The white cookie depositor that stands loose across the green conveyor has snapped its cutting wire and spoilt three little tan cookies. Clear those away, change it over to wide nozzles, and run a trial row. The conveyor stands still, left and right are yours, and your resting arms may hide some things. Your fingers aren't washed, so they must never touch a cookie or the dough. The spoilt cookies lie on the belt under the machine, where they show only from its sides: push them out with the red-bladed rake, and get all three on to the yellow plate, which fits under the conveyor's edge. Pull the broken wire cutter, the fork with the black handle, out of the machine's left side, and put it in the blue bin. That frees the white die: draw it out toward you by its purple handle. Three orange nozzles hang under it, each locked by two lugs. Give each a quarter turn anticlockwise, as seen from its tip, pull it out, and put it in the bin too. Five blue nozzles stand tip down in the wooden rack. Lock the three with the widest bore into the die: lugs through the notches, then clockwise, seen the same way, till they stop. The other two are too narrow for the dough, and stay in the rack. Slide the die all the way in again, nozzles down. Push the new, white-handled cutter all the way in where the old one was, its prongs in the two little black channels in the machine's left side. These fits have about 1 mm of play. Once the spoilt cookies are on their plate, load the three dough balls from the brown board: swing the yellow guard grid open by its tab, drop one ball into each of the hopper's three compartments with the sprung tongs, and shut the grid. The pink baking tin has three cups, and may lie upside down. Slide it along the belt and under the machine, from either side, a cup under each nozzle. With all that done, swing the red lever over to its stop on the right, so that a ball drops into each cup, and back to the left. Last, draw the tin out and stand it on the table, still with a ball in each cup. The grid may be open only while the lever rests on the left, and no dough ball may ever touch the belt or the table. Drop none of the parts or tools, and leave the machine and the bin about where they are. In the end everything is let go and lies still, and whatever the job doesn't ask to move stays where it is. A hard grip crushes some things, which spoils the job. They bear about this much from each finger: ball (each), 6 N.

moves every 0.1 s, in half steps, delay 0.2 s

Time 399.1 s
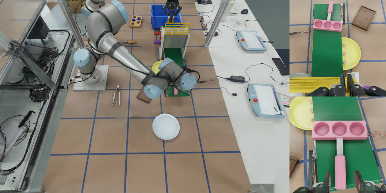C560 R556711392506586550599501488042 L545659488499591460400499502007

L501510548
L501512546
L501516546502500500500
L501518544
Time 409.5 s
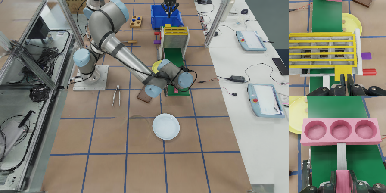C560 R557721401506587549599500487025 L546669515499593464400500502007

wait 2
R511504552500496500490
R521508666500490500490
R523512778500482502490
R518512756500484502490
R506510748500484502490
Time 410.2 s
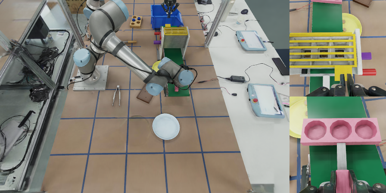C560 R557721405506587549599500488025 L546669515499593464400500502007

R499506668500488502490
R496504608500492500490
R497502560
R499502530
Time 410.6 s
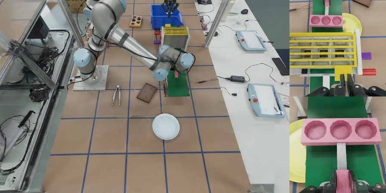C560 R560722437501587549600501495025 L546669515499593464400500502007

R498502514
R500502506
hold
hold
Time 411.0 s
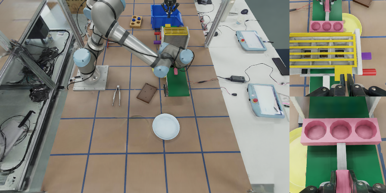C560 R559722443501587549600501497025 L546669515499593464400500502007

hold
R498508516
R495522548502496500490
R493530564
R493526558
R495522542
